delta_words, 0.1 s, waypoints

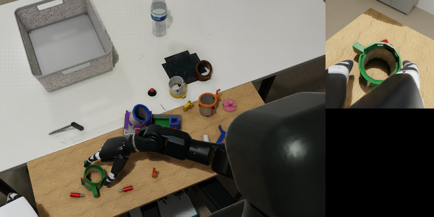R -214 1057 340, -62 55 -56, -75 -21 62, 74, tips -18 24 218, -11 112 212, -21 60 145, -42 70 137, -64 81 133. L -433 1001 227, -51 71 49, -37 -69 62, 17, tips 24 99 183, 18 138 181, 26 99 132, 45 106 120, 66 117 112. Camera 1107, 0 88 48, 100 0 0

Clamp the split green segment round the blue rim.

R left 1 near 3 ccw 1 open 7t500501500i500500500 L right 0 cw 1 open 8t500501500i500499500
